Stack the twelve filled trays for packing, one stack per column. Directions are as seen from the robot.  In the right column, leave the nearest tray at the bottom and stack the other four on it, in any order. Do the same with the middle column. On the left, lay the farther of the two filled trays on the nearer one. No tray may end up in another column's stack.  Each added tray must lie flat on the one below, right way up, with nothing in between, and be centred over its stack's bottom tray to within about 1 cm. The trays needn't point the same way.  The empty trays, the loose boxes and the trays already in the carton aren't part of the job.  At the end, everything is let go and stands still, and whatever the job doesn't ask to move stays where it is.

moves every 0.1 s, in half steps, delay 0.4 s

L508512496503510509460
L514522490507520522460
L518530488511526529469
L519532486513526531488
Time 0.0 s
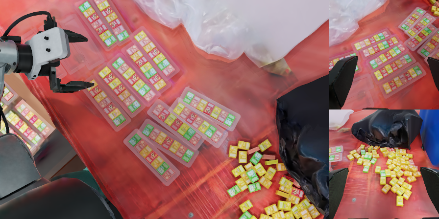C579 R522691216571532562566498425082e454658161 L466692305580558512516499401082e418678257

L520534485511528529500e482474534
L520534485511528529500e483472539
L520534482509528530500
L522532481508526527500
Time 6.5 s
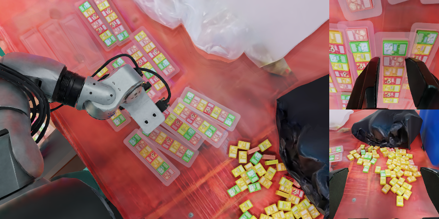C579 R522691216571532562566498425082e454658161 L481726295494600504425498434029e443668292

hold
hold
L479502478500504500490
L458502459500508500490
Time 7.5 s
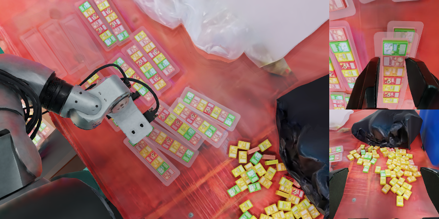C579 R522691216571532562566498425082e454658161 L475726290495600504422499437028e438667291

L493514493498500503514
L491510492496500502509
L491508492496500502507
L494506491
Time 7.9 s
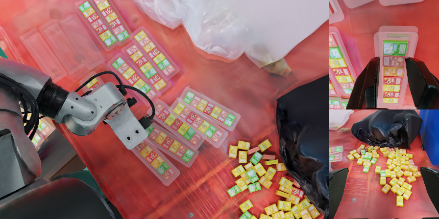C579 R522691216571532562566498425082e454658161 L474729289496600506421501439028e436669290

L494504494
L494506491
L496492492
L496480495
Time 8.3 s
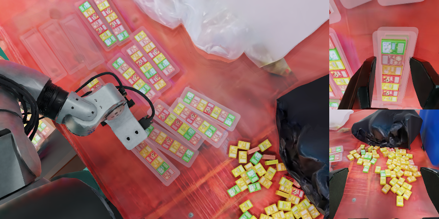C579 R522691216571532562566498425082e454658161 L474730288496600506421501439038e436669289

L500464507
L502458523
L504470519
L506486506
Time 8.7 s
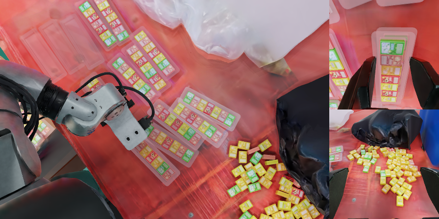C579 R522691216571532562566498425082e454658161 L474730288496600505421500439038e436668289

L503496499
L502496501
hold
hold
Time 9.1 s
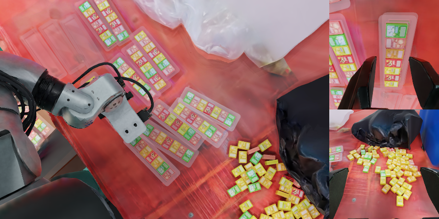C579 R522691216571532562566498425082e454658161 L473724291495600505421499438038e436665292

hold
hold
hold
L504500529498496499500
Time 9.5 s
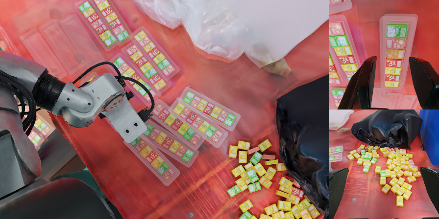C579 R522691216571532562566498425082e454658161 L474724291495600505421499438038e435665292

L508502559497492498500
L506504559497492498500
L508504563495492497500
L508502566496492495500
L508502563498490496500
L506500555498492496500
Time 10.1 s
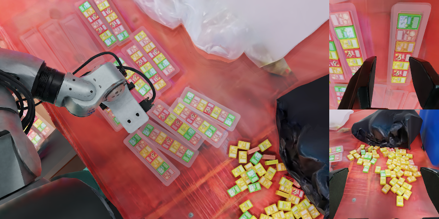C579 R522691216571532562566498425082e454658161 L474724296496600504423499437038e435663293

L505500547497492498500
L504502541497494498500
L503500536498494499500
L503502528
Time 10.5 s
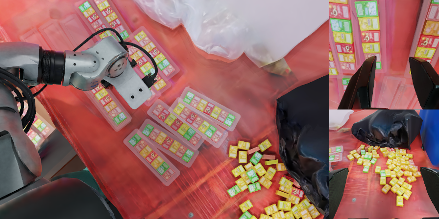C579 R522691216571532562566498425082e454658161 L476724307497600501425499433038e436662294

L504502519497496498500
L500508510
L501510503
L503510502
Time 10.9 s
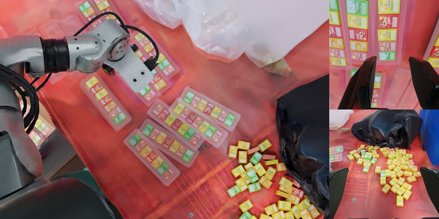C579 R522691216571532562566498425082e454658161 L476724314498600500427499431038e438661294

L503512502
L502512501
L502512501
L501508503
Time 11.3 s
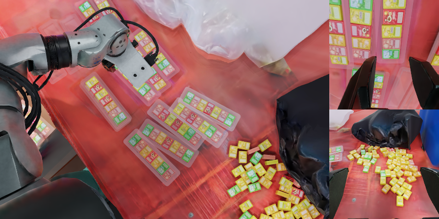C579 R522691216571532562566498425082e454658161 L476725315499600499428498431038e439662295

L501504503
hold
hold
hold
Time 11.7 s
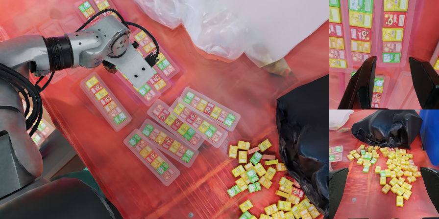C579 R522691216571532562566498425082e454658161 L476727315499600498428498430038e439663294

hold
hold
hold
hold
L502514497
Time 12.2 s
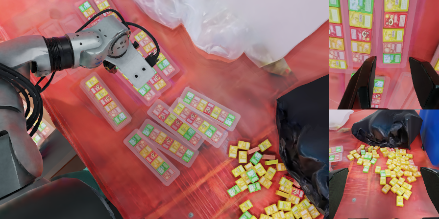C579 R522691216571532562566498425082e454658161 L477727315499600498428498430038e440663294

L503528492500498500500
L502530494
L498526499
L499518502
L499512502
L499506502502500501462
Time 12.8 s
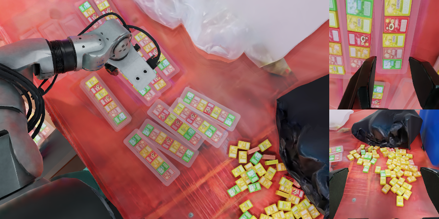C579 R522691216571532562566498425082e454658161 L477730314499600498429498430038e441665293

L498502499500502500462
L499502497500500500472
L499502497500500500472
L498502496500500500472
